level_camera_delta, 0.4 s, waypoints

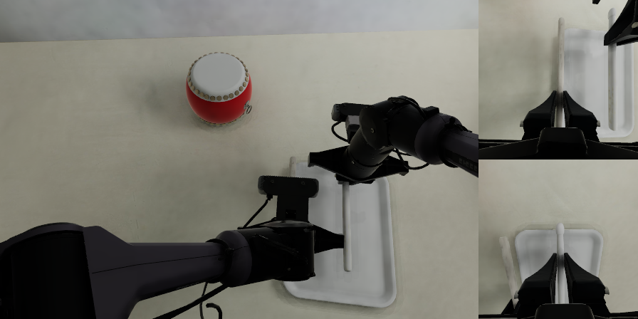R 200 641 304, 0 99 11, 99 1 -11, 12. L 87 646 202, 12 91 40, 99 -8 -11, 12. Camera 706, 0 88 47, 100 0 0

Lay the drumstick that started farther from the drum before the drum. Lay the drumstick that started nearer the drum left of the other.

R440510520498496499488 L440510520501495503488
